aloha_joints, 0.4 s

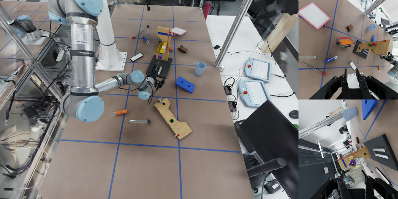R joints 34 -90 107 -152 261 314, 422 -243 205, 25 97 2, -39 12 -91, 60. L joints -52 -83 -138 -116 -132 -81, 328 323 345, 9 -45 -89, 17 -87 46, 33. Camera 414 -1141 1008, -3 58 -82, 100 6 0
[-0.903, -1.441, -2.403, -2.031, -2.309, -1.406, 0.38, 0.594, -1.578, 1.863, -2.658, 4.552, 5.488, 0.69]

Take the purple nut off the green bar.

[-0.903, -1.441, -2.403, -2.031, -2.309, -1.406, 0.37, 0.584, -1.521, 1.851, -2.719, 4.555, 5.537, 0.68]
